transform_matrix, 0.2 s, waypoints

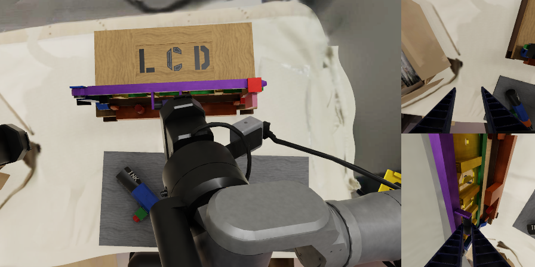R 397 38 196, 63 21 -75, -76 -6 -65, 15. L 340 300 143, 20 6 -98, 26 -97 0, 44. Camera 304 1 749, 10 -3 -100, 0 -100 3
right matrix: 0.186 -0.756 0.628 0.397 -0.975 -0.065 0.211 0.038 -0.119 -0.652 -0.749 0.196; gripper: 0.015
left matrix: 0.945 0.261 0.198 0.340 0.255 -0.965 0.057 0.300 0.206 -0.003 -0.979 0.143; gripper: 0.044

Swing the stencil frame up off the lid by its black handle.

right matrix: 0.181 -0.760 0.624 0.384 -0.977 -0.066 0.203 0.037 -0.113 -0.647 -0.754 0.190; gripper: 0.000
left matrix: 0.945 0.261 0.198 0.341 0.254 -0.965 0.057 0.300 0.206 -0.003 -0.979 0.143
